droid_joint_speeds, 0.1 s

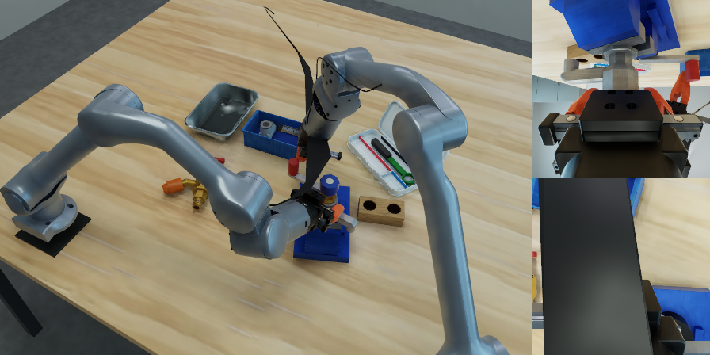R joints 47 128 -100 42 5 30, 352 1 77, 16 30 -94, 33 -91 -24, 0. L joints -87 135 -97 32 58 114, 226 -106 119, 85 -16 -50, 18 98 1, 53. Camera -380 -279 863, 61 30 -74, 45 -89 0

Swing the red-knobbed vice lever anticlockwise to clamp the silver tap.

[0.01, -0.02, 0.05, -0.04, 0.00, 0.00, 1.00, 0.00, 0.00, 0.00, 0.00, 0.00, 0.00, 0.40]
